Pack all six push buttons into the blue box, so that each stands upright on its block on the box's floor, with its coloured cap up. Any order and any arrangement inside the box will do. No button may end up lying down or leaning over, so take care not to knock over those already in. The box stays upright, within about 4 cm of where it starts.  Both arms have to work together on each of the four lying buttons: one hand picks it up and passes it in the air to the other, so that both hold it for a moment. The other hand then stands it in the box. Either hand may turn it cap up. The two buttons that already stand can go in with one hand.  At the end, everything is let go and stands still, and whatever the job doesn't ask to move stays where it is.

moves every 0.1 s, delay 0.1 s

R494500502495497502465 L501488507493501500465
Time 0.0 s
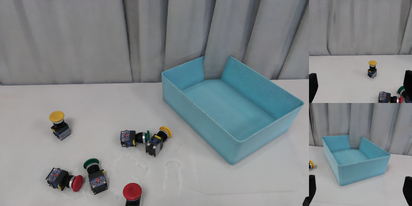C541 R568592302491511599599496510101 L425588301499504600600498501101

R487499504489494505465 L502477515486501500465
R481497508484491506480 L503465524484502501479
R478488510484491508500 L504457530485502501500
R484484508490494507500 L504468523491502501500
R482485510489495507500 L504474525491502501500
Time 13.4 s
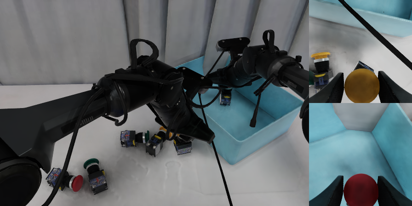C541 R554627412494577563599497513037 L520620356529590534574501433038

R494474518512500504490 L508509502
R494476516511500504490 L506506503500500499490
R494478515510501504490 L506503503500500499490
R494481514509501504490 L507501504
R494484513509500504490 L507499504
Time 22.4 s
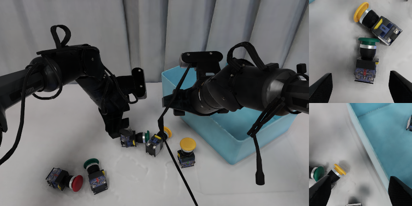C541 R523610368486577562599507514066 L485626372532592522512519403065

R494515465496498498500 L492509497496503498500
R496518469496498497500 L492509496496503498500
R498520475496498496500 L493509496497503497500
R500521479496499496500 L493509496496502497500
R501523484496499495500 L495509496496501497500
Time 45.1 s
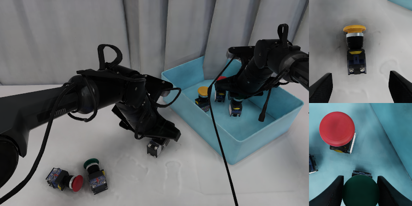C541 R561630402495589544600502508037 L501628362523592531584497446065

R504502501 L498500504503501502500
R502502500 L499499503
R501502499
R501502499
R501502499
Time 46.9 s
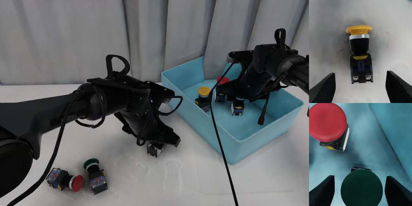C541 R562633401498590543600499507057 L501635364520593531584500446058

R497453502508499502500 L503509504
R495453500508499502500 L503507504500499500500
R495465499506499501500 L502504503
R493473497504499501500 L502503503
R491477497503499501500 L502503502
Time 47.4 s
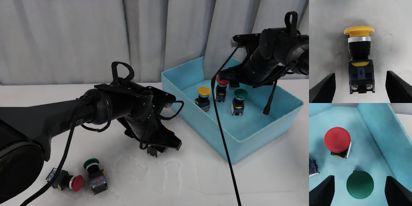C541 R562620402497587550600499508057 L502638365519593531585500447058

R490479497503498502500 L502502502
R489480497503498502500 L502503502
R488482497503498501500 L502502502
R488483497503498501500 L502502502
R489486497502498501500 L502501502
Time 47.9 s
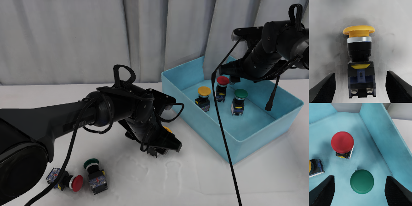C541 R560615401496585552600499509057 L502641365519593531585500447058

R490486498502499502500 L502501502500500500500
R490486498503499502500 L502501502
R489485497503499502500 L502502502
R490486498503498501500 L501501501
R491487500503499501500
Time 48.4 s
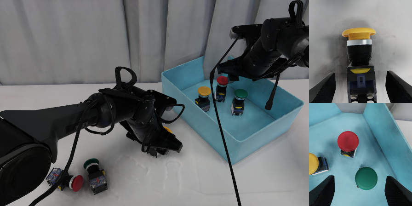C541 R559613399496585552600499510057 L502642366519593531585500447058

R492489501503499501500
R493491501 L501498500
R494491501
R494491501
R495492502
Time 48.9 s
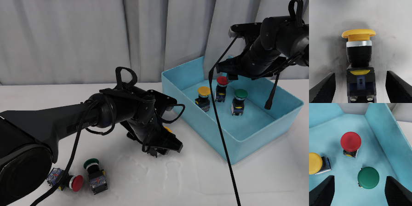C541 R558611399495585553599499511057 L503642366519593531585500447058

R496495502
R498498501
R499498501
hold
hold
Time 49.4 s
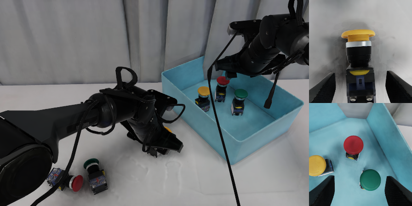C541 R557610399495584554599499511057 L503642366519593531585500447058

hold
R493501491496500507521 L500500500500500500460
R487502482493501512521 L500500500500500500460
R481502472490501517510 L500500500500500500460
R480503467488501519500 L500500500500500500473
R481502468488500520500 L500485496501502499473
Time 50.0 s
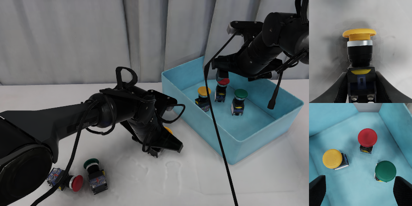C541 R552609394484585550599513509078 L503642366519593531585500447027

R481500470489500519500 L499471493502504497473
R485501475491500515500 L499466492502505497490
R482498473490499517500 L504467490502512494490
R478496470489499520500 L507474488501518492490
R475493467488499523500 L510479487502522490490
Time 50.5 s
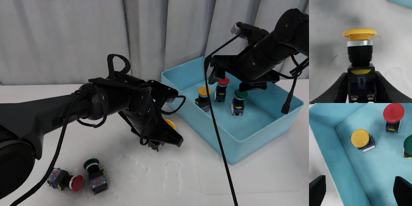C541 R545606384465584542593537505078 L504632363525592530579498439027

R473490466489499524500 L510479491503522488490
R473486466489499525500 L511476495506521487490
R472484467489499526500 L512473498509520486490
R473483470490499525500 L512470501512518485490
R474483472491498525500 L511469503513517485490
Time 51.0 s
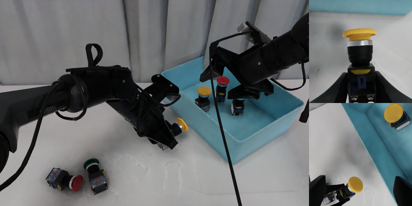C541 R536599373443574536578562498078 L508624358547585522555492417027

R475486476491497522500 L509467505515515485490
R476489479492496520500 L507465506516514485490
R476494482492495517500 L505464508517511485490
R477498484492495515500 L504465509516509486490
R481501486493495512500 L502473508512505489490
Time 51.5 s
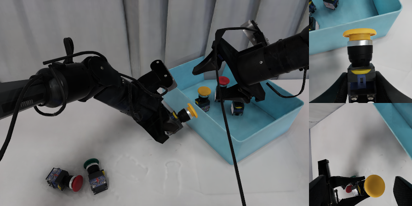C541 R529593368430562535564576493078 L512612359566571525532503405027

R481503487493494509500 L501477507510503490490
R482504488494493508500 L500479506508502491490
R482505489494493507500 L499480506507502492490
R482507490494493507500 L500485505504500493490
R482508491494493507500 L500490503501499494490
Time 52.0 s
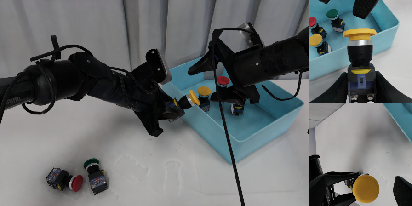C541 R527593367428560534562578493078 L512605362573561530525517405027

R482509491493493507500 L500493501498498494490
R481510492493493507500 L500494501497498495490
R481510492493493507500 L500494501497498495490
R481510492493493507500 L500493501497498495490
R484508492493493507500 L500494500498498495490
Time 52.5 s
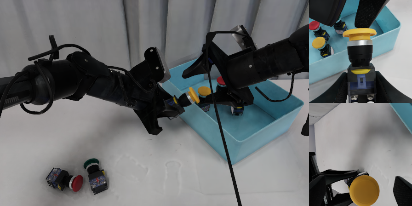C541 R524595367427561531562578494078 L512604362574560531525517405027

R486506491494494507500 L501496499498499497490
R488504491494494507500 L501498499
R488504490494494507500
R488505490494494507500
R488505490494494507500
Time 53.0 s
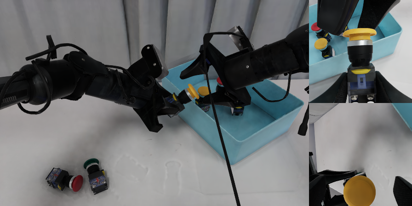C541 R523596368426560530562578494078 L512603363575558531528515405027

R490503491495495505500
R494501493496497504500
R496500495498498502500
R498499497
hold
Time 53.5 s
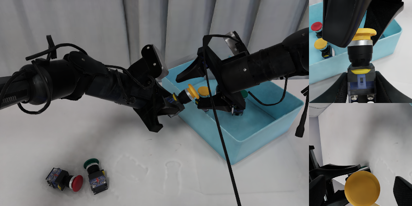C541 R520596365422558525558581492078 L512603363575558531528515405027

hold
hold
hold
hold
R500501500500500500460
R500501500500500500460
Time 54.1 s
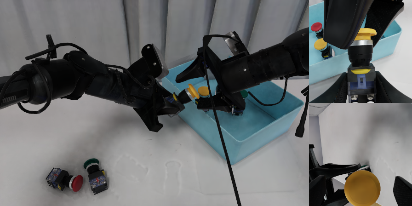C541 R520596365422558524558581492071 L512603363576558531528515405027

R500501500500500500460
R500501500500500500460
R499499499500500500463
R499499500500500500463
R499499500500500500463
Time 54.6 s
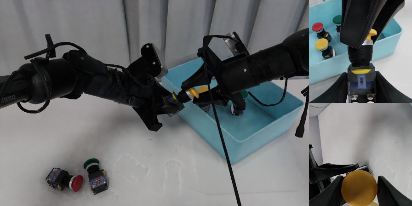C541 R520597365422558524558581492038 L512603363576558531528515405027

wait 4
L500501500500500500539
L500501500500500500539
L500501500500500500532
L500501500500500500512
hold
hold
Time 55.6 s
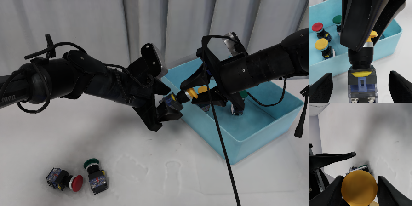C541 R519597365422558524558581492038 L512603363576558531528515405065

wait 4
R510488500503502500490 L492496497500499500500
R519476500506504500490 L484491494501498500500
R522471499507505500490 L482488492
R526475502510504494490 L473493494502499504500
R529484504511503487490 L466501493503500509500
R528499510511501481490 L462514492503503513500
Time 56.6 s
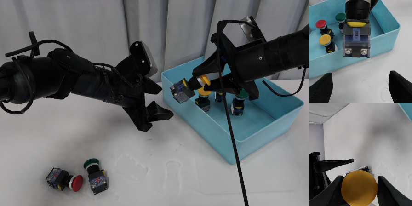C541 R526588366424557532559580496038 L506600361574559533529516406065

R527509516511501477490 L461522492502506516500
R524517521510500476490 L462527491502508517500
R522522523509499475490 L462528490501509518500
R519526526509498475490 L462528489500509517500
R518528527509498475490 L462528489500509517500
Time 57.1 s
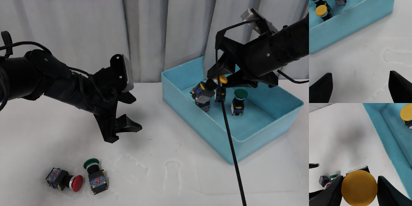C541 R535592370442573536580559509038 L490608358563571530518525405065

R518527530510498475490 L461528489499508517500
R518524532511497474490 L460528488499508517500
R518522534512497474490 L459527487498509517500
R518520535513496474490 L458526486498509517500
R517522536513495475490 L458525485497509517500
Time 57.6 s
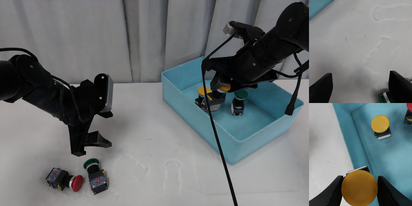C541 R540604378464585538593530520038 L475617355550583524502527404065

R516524537513494475490 L458525484497509517500
R513526533511495479490 L458524483496509517500
R511526529509496483490 L459523483496509516500
R508522523507497488490 L463521484495508514500
R506518519506498492490 L466519484495507513500
